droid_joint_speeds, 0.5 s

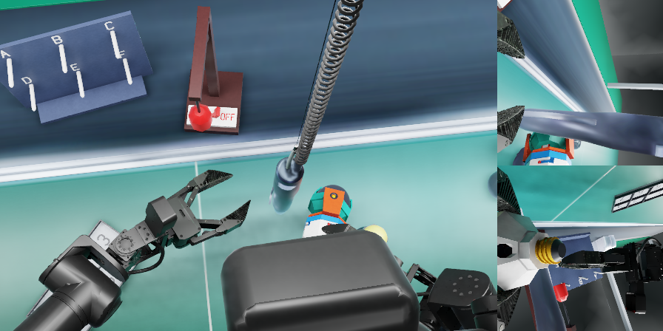R joints -3 -62 76 -103 45 2 -46, 236 -97 146, 64 76 -12, 31 -11 94, 80. L joints 3 50 -44 -101 26 -13 -18, 339 37 157, 44 -85 -28, -89 -46 1, 60. Camera 69 50 1217, 29 -3 -96, -11 -99 0

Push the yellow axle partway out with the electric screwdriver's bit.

[0.12, 0.29, 0.09, 0.32, 0.46, 0.45, -0.27, 0.31, -0.25, -0.19, -0.06, 0.46, -0.08, -0.22, -0.66, 0.36]
